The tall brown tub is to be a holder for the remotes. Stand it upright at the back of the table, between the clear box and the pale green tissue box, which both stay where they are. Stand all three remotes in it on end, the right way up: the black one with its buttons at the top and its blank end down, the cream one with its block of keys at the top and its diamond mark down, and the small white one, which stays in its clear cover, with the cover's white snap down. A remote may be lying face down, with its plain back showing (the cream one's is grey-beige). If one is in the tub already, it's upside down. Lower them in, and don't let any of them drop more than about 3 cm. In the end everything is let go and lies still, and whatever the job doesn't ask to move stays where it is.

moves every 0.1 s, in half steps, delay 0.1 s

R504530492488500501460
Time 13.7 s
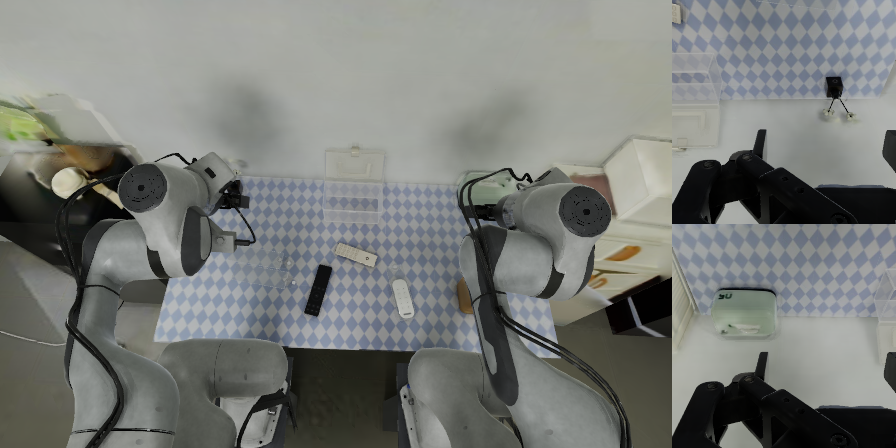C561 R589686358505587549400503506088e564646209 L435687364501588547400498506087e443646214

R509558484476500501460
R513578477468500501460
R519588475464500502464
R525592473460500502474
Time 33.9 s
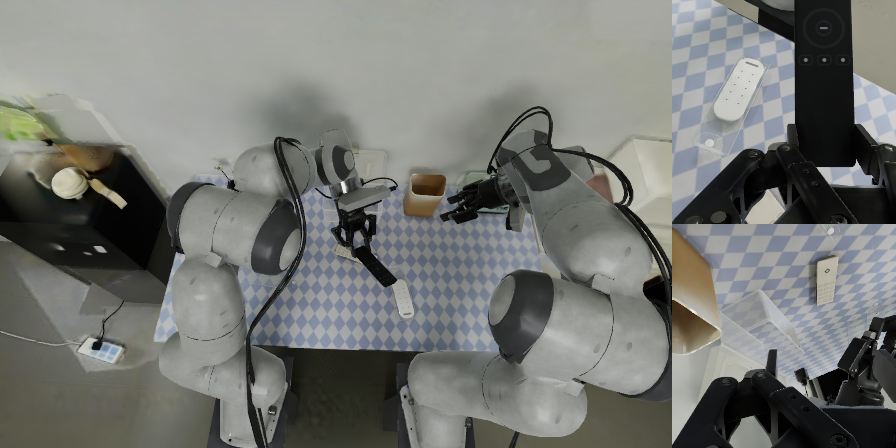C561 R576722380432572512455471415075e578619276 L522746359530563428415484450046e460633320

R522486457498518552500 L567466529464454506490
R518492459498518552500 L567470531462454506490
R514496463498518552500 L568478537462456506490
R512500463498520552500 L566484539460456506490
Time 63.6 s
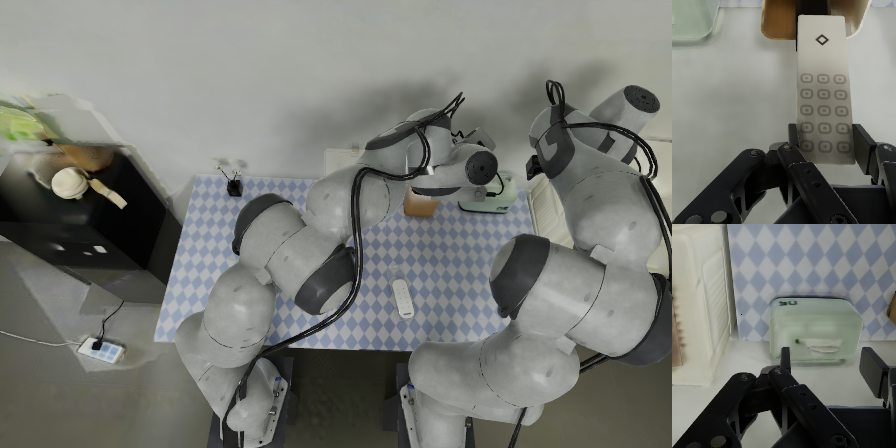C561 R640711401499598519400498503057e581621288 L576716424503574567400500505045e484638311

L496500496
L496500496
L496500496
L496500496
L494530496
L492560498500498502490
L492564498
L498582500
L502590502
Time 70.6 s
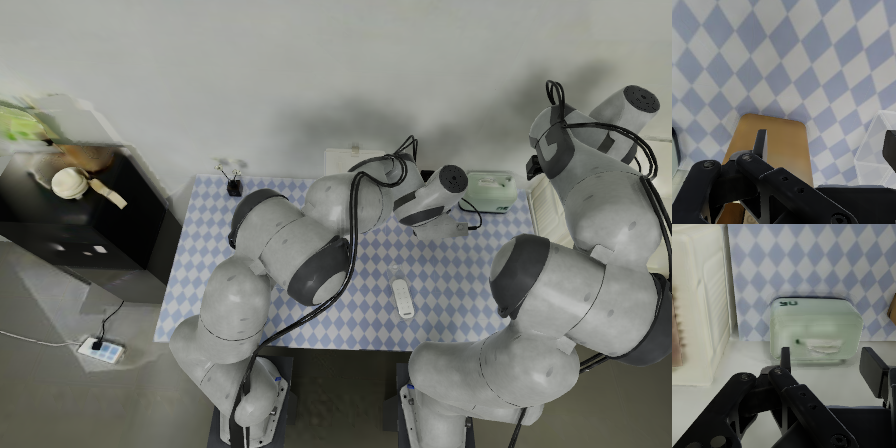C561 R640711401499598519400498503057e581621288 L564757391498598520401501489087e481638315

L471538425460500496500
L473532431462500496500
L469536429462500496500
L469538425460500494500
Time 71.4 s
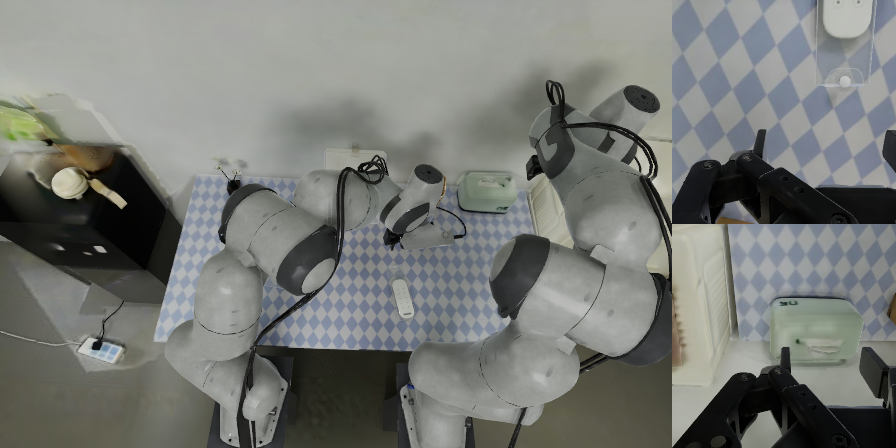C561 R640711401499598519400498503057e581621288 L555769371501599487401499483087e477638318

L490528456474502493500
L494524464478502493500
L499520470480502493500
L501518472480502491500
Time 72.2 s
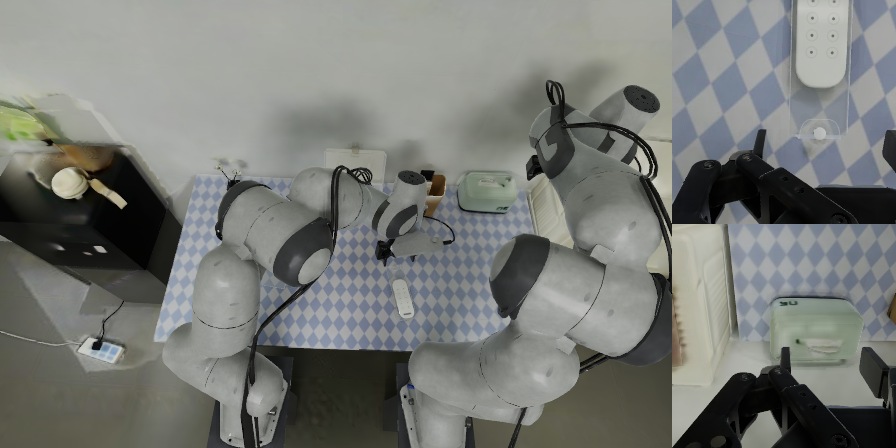C561 R640711401499598519400498503057e581621288 L550775363503596472402498481087e475639321

L507508484486504493500
L505510482486504493500
L507508488488504493500
L508504492490504492500
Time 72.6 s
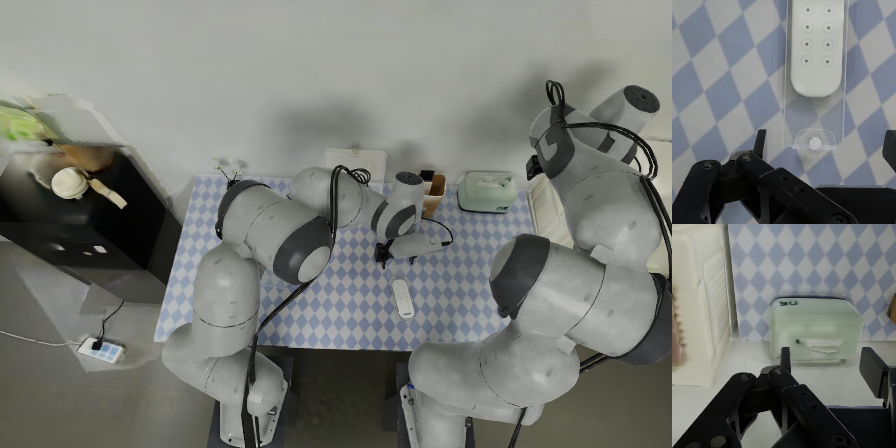C561 R640711401499598519400498503057e581621288 L549777361503595469402497480087e475640322

L510502496492504492500
L512498495492504492500
L512498495494504492500
L512498495494504492500
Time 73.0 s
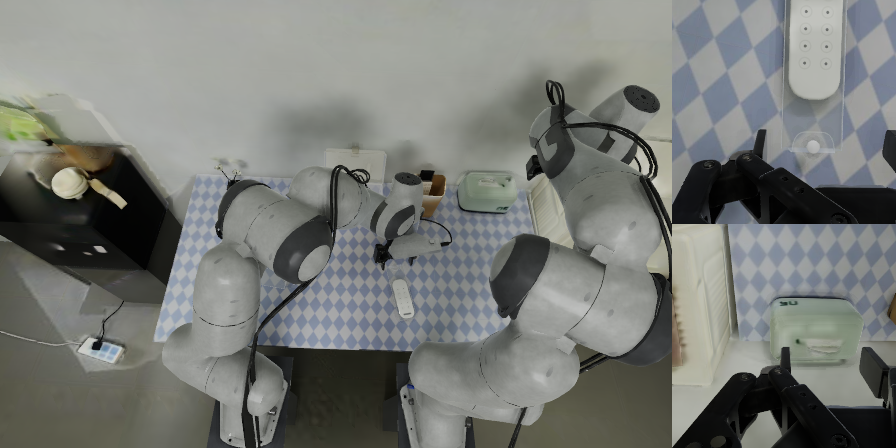C561 R640711401499598519400498503057e581621288 L549777360504595468402498480087e474640322

L508500500494504494500
L506500502496504496500
L506502504
L508500504
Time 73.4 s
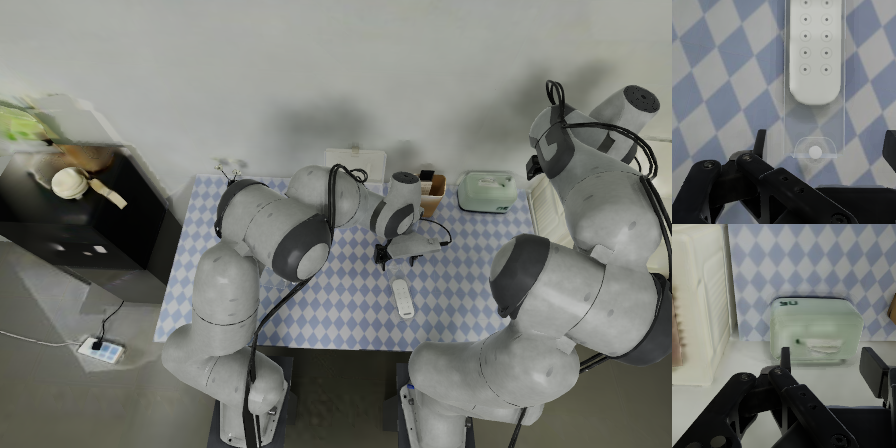C561 R640711401499598519400498503057e581621288 L550777359506594466402499482087e474640323

L506500504
L504500502
hold
hold
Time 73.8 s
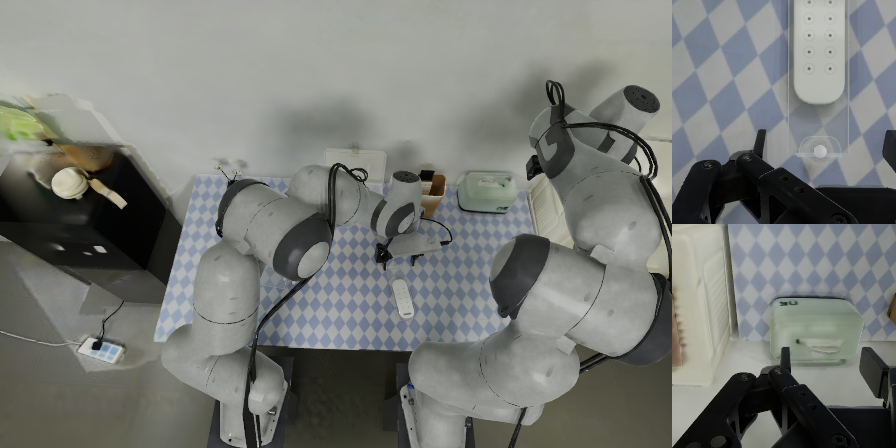C561 R640711401499598519400498503057e581621288 L551777360506594465402500483087e474641324

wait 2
L498512498
L498524498
L498532498
L498534500
L500528506
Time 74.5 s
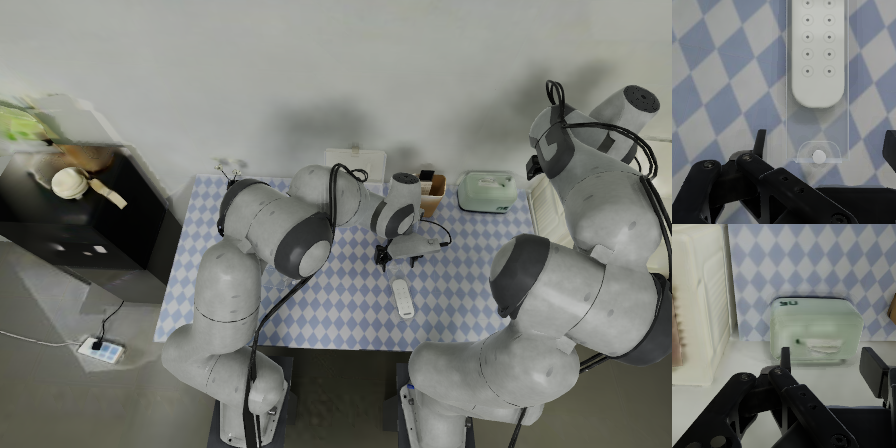C561 R640711401499598519400498503057e581621288 L550779359505593464402499483087e475642325

L500526508
L500524510506498500500
L500524510506498500500
L500522510506500500500
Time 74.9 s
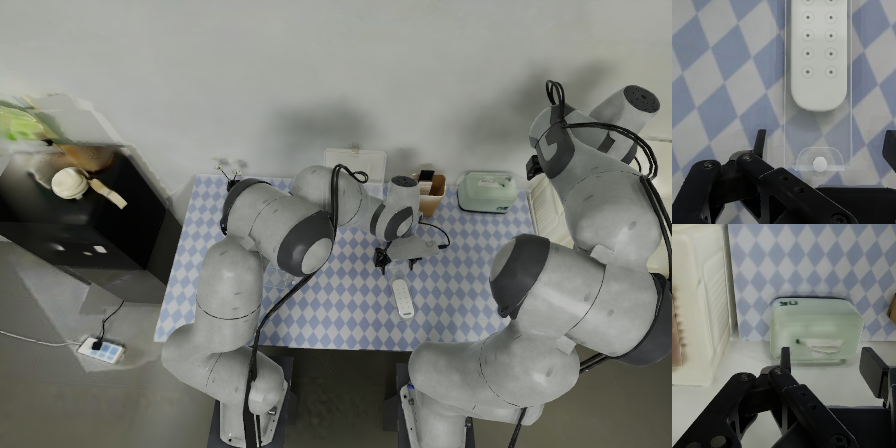C561 R640711401499598519400498503057e581621288 L550782358506593463402499482087e475644326

L502520510506500500500
L502518510508500500500
L502514510508500500500
L500512510508500500500
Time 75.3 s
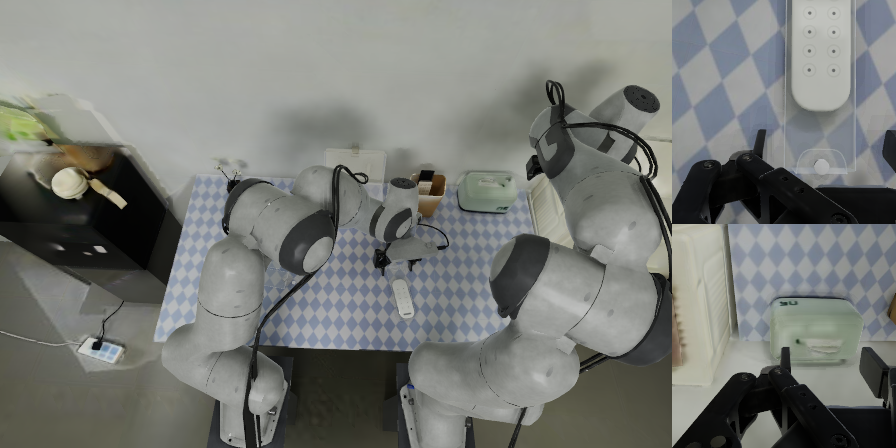C561 R640711401499598519400498503057e581621288 L550784358506593463402499482087e476644327

L500510510506500500500
L498508510506500500500
L498508510506500500460
L500508510506500500460
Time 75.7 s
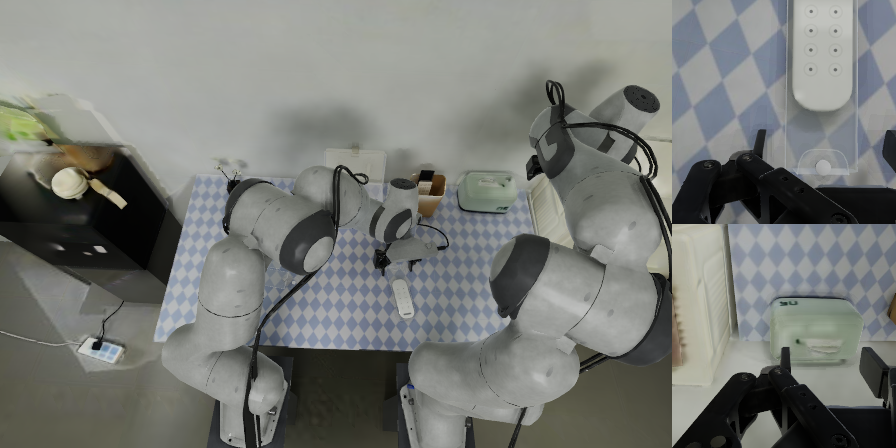C561 R640711401499598519400498503057e581621288 L550785358506593463402499481085e476645327

L500506508506502500460
L498506504504502500460
L498504500504502502460
L496502500502500502460
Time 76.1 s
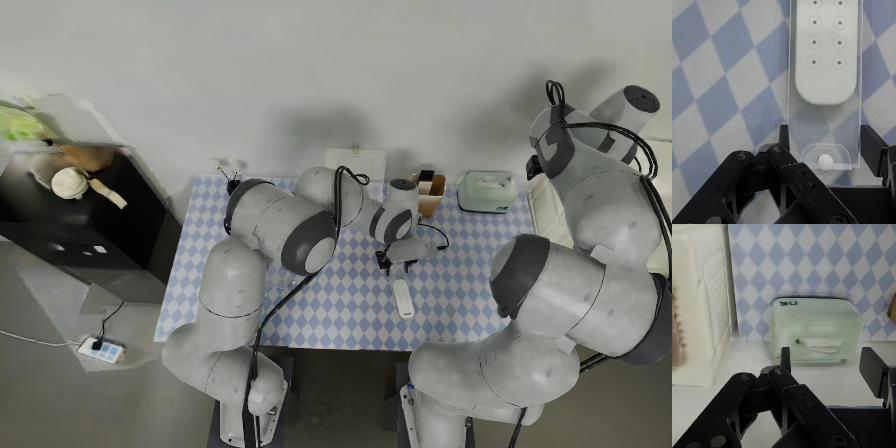C561 R640711401499598519400498503057e581621288 L551785359507593465402500482056e476645327

L496502500502500502460
L496502500502500502460
L496502500
L496502500
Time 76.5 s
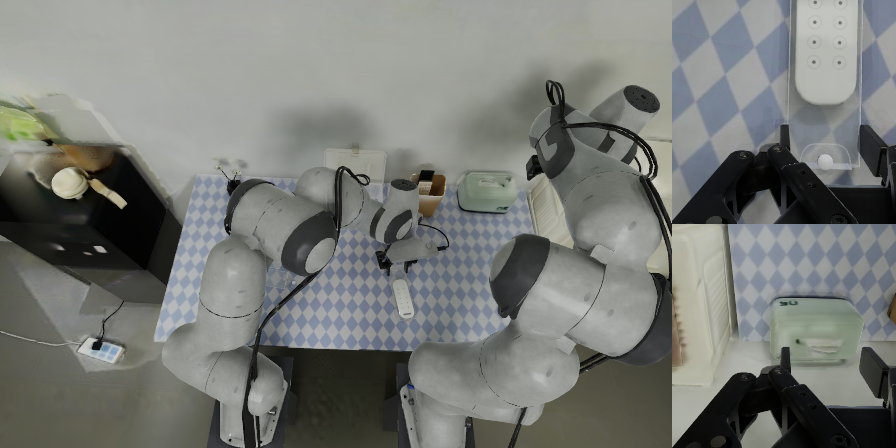C561 R640711401499598519400498503057e581621288 L551785359506594465402500482056e477645327

L494502500
L494502500
L496502500
L496502500
L496502500
L496502500
L496502500
L496502500
L496502500
L496502500
L496502498
L496502500
L496502498
L496502500
L496502498
R476494499498510506531 L492472502500494498490
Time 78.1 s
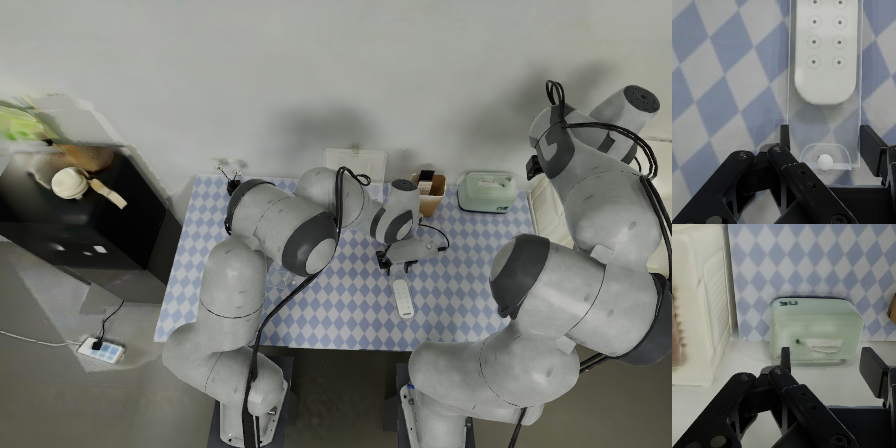C561 R640711401499598519400498503057e581621288 L551785359506594466401500483056e476644326

R454486496497518512531 L490442506500490496490
R430480495497526518529 L486414509500488494490
R414472494497528522520 L480390511500480490490
R403468490499530526511 L474376509497476486490
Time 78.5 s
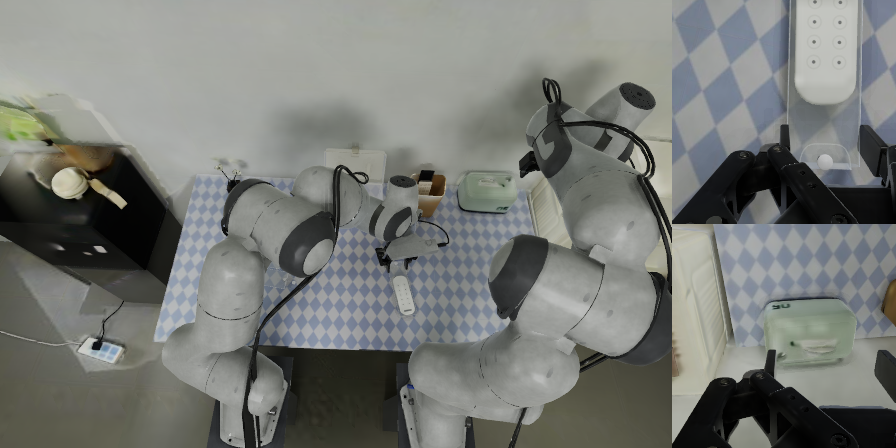C561 R634710401495598517401493514086e580621287 L551780363509594468402503479056e474641324

R405468488499530526500 L470378503497474484490
R403470484499530526500 L464380502495472482490
R399472479497532526500 L462384502495472480490
R399476477497530526500 L464392502497472480490
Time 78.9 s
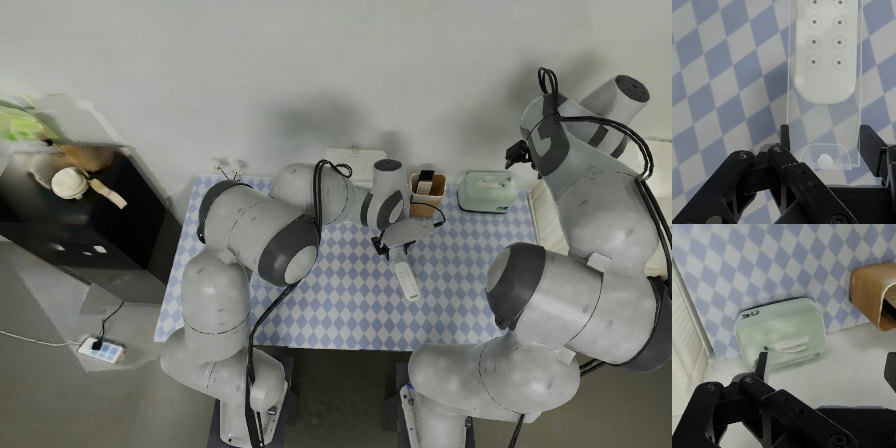C561 R623706402487598517406483528088e578620284 L547765368522593471407511464056e467633317

R393478475497530526500 L466396504497472478490
R389478473497532528500 L468400505497470478490
R395480471495530526500 L472408503499472478490
R392478469495530526500 L476414505499472478490
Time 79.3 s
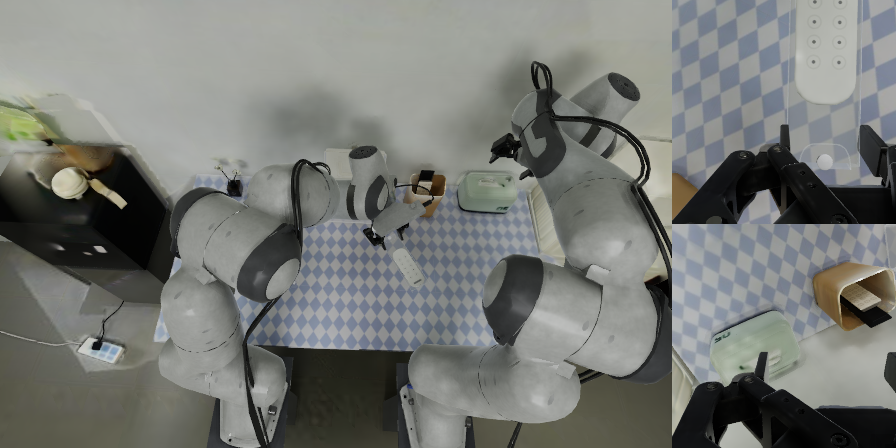C561 R609702401479596518414473542088e576619280 L543752372535591476416519450056e462627308

R390478469495530526500 L480420507499470476490
R392478469495530526500 L484424509501472476490
R390476469495530526500 L485432513501470476490
R391474471495532526500 L487436517503470476490
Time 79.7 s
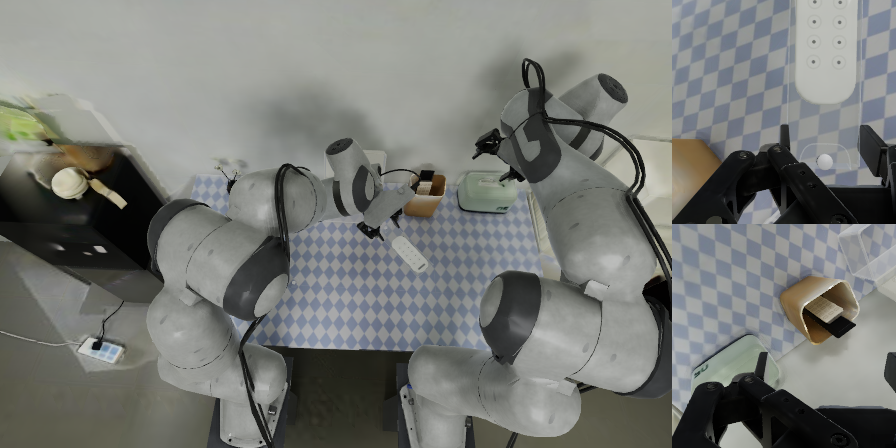C561 R597700400471594519423466553088e574619275 L541744376546587482425527439056e459624302

R395472471495530524500 L489442517503470478490
R395468473495530524500 L491444516503470478490
R395464475495532524500 L491444518501470476490
R399464477495532524500 L491444518501472476490
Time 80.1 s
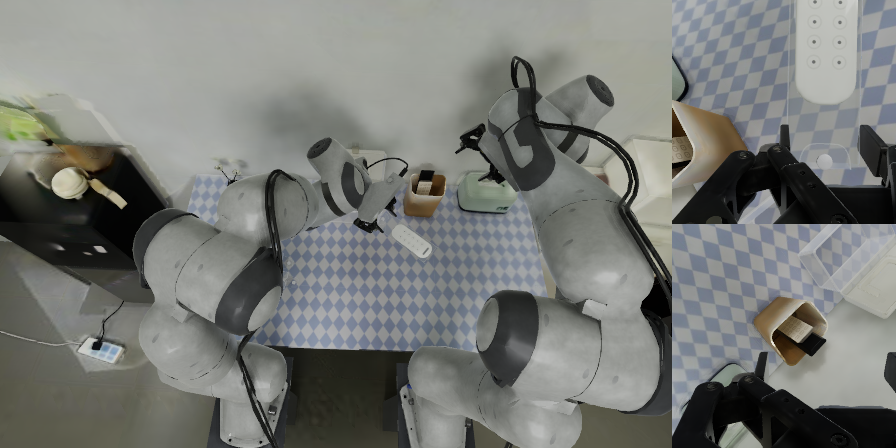C561 R581695399463590522437458566088e572618269 L539737381558581492441535427056e457622296

R399460479495532524500 L491442522503470476490
R401458483495532524500 L491440524503468474490
R411462484497530522500 L493442520503470476490
R415464486497528520500 L489438525505468474490
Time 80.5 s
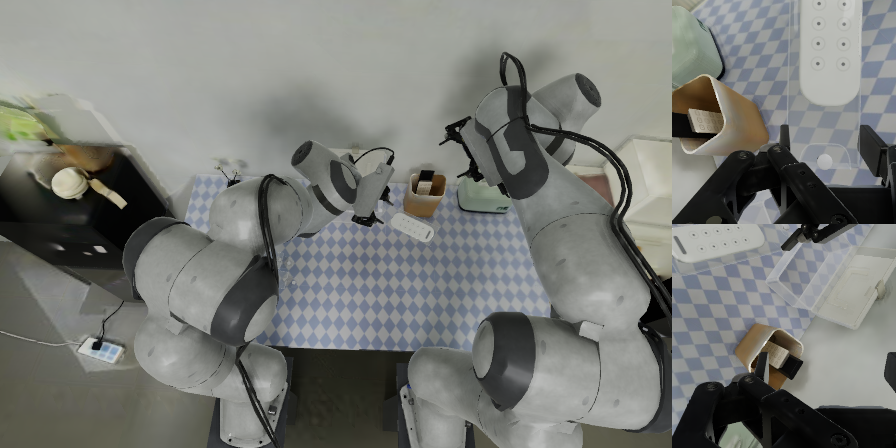C561 R568688398457587526452454575088e570619264 L537731386566575503458541419056e456621292

R419468488497528520500 L485434529505464472490
R433474489499526516500 L480430533507458468490
R448482490499522514500 L476428533506456466490
R468492491500516510500 L470428533506456466490
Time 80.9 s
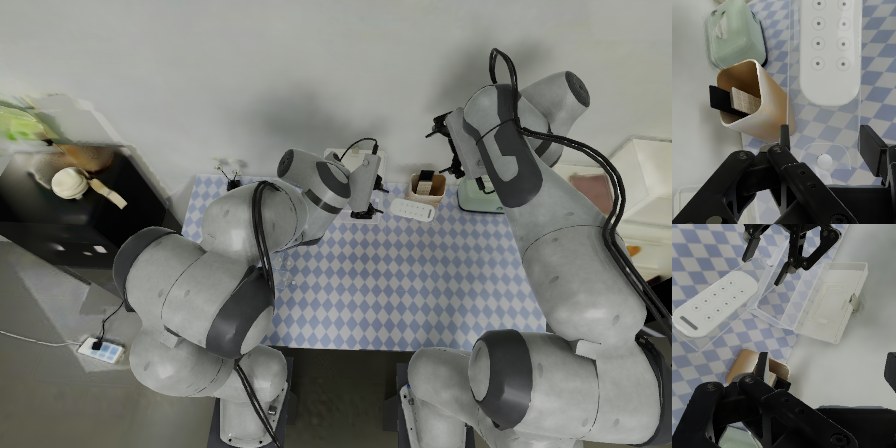C561 R559683398454584528463453580088e569619261 L535725391573567517478545414056e455620288

R482500491500510506500 L469430531507458468490
R490504492502508504500 L479444519507470476490
R492506492502506504500 L483448517507474478490
R490506492502506504500 L485450515507476480490
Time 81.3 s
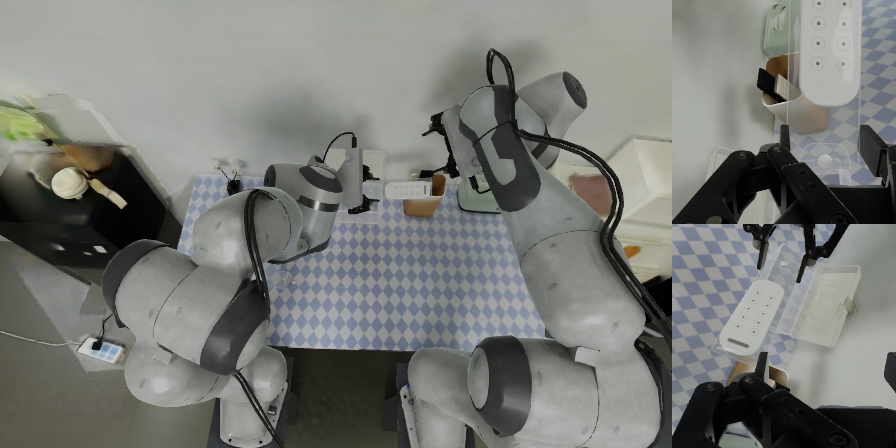C561 R557682398453583529467452581088e568619259 L529719397575556535504548412056e453619283

R490504492502506502500 L485450517507476480490
R492504492 L491456512507482484490
R494500494 L492458510507484486490
R498500496 L494460510507486486490
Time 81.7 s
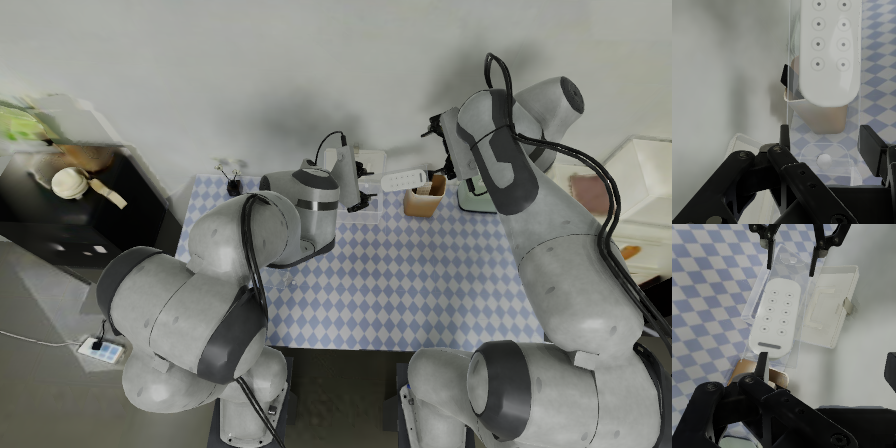C561 R555683397453583531469452582088e568619258 L527716399574551543517548414056e453619281

L494460510507486486490
R504500502 L494460510507488486490
R504502504 L496464508508492490490
R504502504 L496464508508492490490
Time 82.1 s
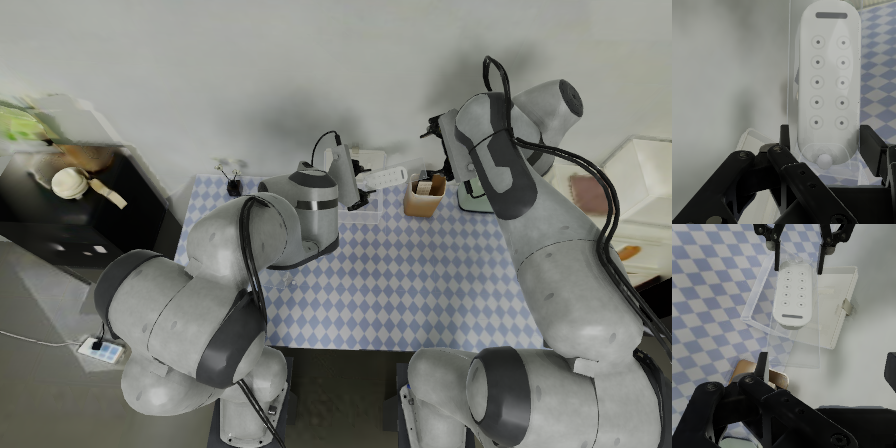C561 R555682397453582531469451582088e568619257 L525714401573548548524548416056e453619280

R504502504 L498464508508490490490
R502500504 L500466506508492490490
L502468504508496492490
L504470502506498494490
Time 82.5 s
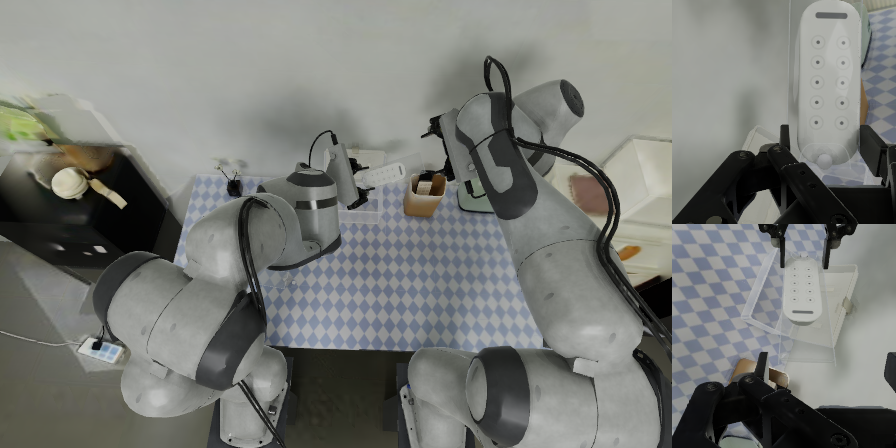C561 R556682397453582532470451582088e567619257 L524713402573546551528548417056e453619279

L504472500506498494490
L504472500506498494490
L506472500506500494490
L506476500506500496490
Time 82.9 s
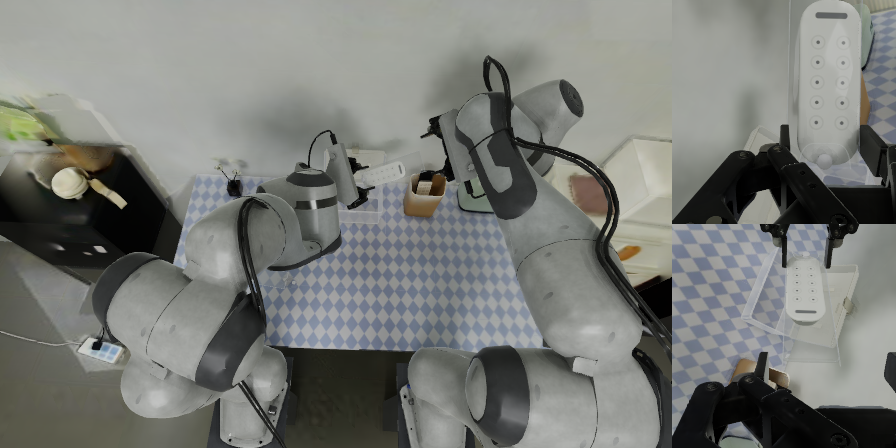C561 R555683397453582531469451582088e567619257 L524712402573545552529548417056e453619279

L506482498504502496490
L506490496
L504498498
hold
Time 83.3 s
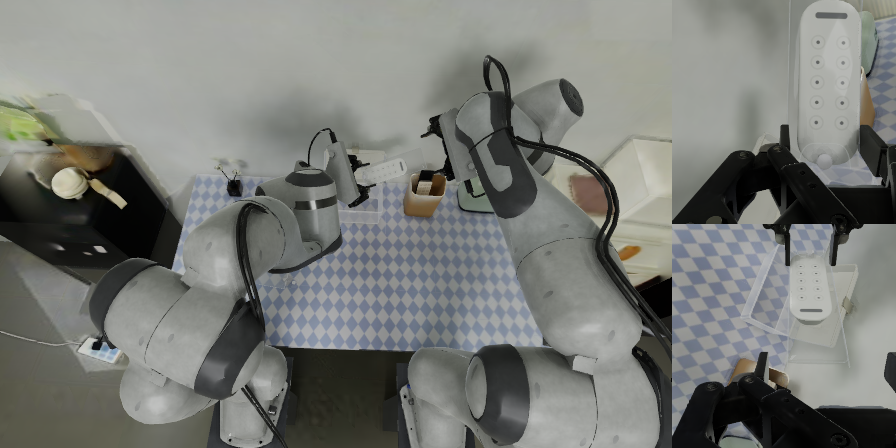C561 R555682397453582532469451582088e567619257 L525709402573543553530549418056e453619277

hold
hold
hold
hold
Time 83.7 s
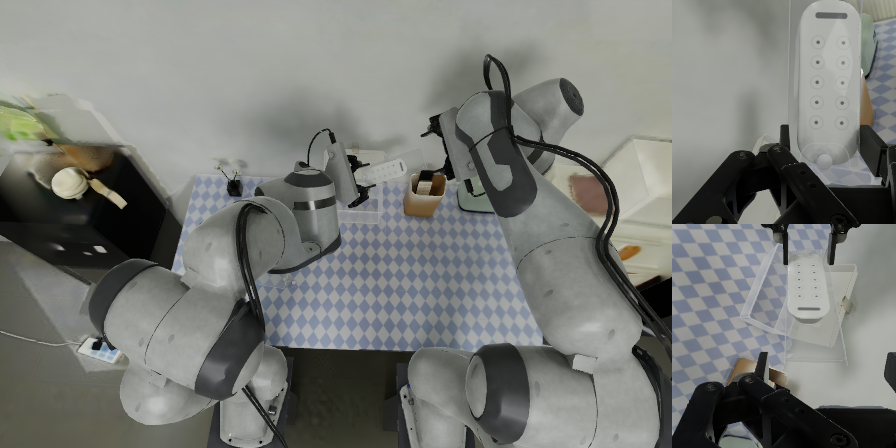C561 R555682397453582531469451582088e567619258 L525709402574542553530549418056e453619277

R490518502
R484532507
R478540509
R480542511
R482540511
R486532509
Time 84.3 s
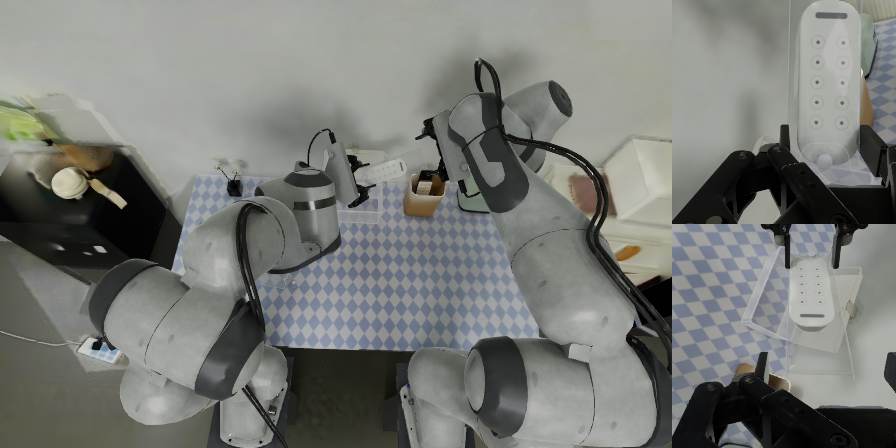C561 R553687399453583530469453582088e567619260 L525709402574542553530549418056e453619277

R488528507
R488524505
R488522505
R488520503
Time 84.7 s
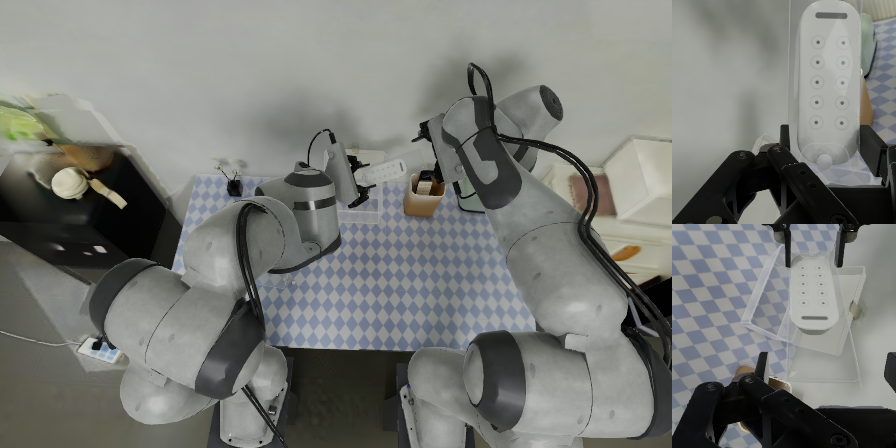C561 R551690400453583530469453583088e567619262 L525710402574543552530549418056e453619277

R488518503
R490514502
R490512500
R492510500
